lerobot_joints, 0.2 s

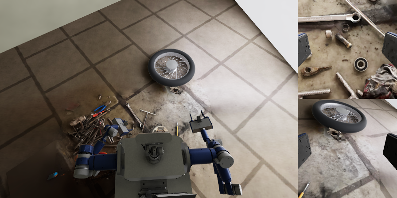R joints -137 69 119 -145 33 35 -14, 390 -394 356, 93 0 -37, 11 -96 27, 86. L joints -81 -79 125 -113 -13 68 24, 385 189 160, 32 -44 -84, -86 -51 -6, 86. Camera -140 31 1600, 49 -3 -87, -6 -100 0
{"right_j1.pos": -137.1, "right_j2.pos": 69.0, "right_j3.pos": 119.0, "right_j4.pos": -145.0, "right_j5.pos": 32.6, "right_j6.pos": 34.6, "right_j7.pos": -13.7, "right_grip.pos": 100, "left_j1.pos": -80.7, "left_j2.pos": -79.3, "left_j3.pos": 125.1, "left_j4.pos": -113.4, "left_j5.pos": -13.3, "left_j6.pos": 67.8, "left_j7.pos": 24.3, "left_grip.pos": 100}

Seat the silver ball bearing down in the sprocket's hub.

{"right_j1.pos": -137.3, "right_j2.pos": 69.1, "right_j3.pos": 118.9, "right_j4.pos": -144.9, "right_j5.pos": 32.6, "right_j6.pos": 34.5, "right_j7.pos": -13.7, "right_grip.pos": 100, "left_j1.pos": -88.2, "left_j2.pos": -77.4, "left_j3.pos": 128.2, "left_j4.pos": -107.6, "left_j5.pos": -21.7, "left_j6.pos": 74.2, "left_j7.pos": 31.7, "left_grip.pos": 100}
